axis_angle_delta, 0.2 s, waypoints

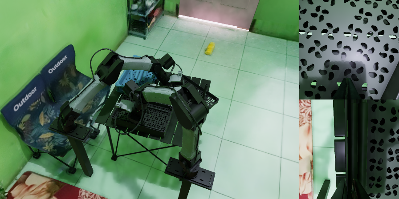R 122 11 82, -1 26 -96, 100 7 1, 8. L 434 -99 23, 7 -61 -79, -99 -12 0, 0. Camera -497 -318 1034, 61 25 -75, 37 -93 0

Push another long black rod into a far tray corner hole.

right position: -0.2 -0.5 -2.0; rotation: -0.86 0.50 -0.04 2.4; gripper: 0.2
left position: -0.2 0.4 -0.7; rotation: 0.87 0.46 0.17 1.6
